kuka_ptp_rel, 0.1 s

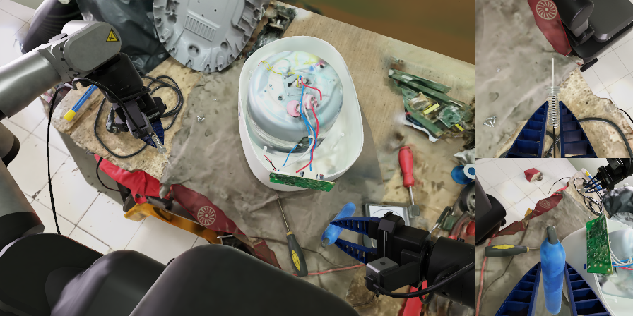R joints -42 -113 51 -129 24 -43 -45, 258 -160 181, 4 77 -64, 74 41 53, 31. L joints -55 80 -53 -80 -63 -89 28, 317 308 72, -29 -41 -86, -79 61 -3, 15. Camera 134 4 769, 30 13 -95, 39 -92 0

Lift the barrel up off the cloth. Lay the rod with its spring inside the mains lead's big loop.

R: PTP_REL {A1 1.01, A2 1.06, A3 1.51, A4 -0.26, A5 -5.54, A6 0.88, A7 -1.61}
R: GRIP(0.0)
L: PTP_REL {A1 -7.97, A2 -3.92, A3 -12.62, A4 8.43, A5 6.06, A6 0.00, A7 11.11}
L: GRIP(0.0)
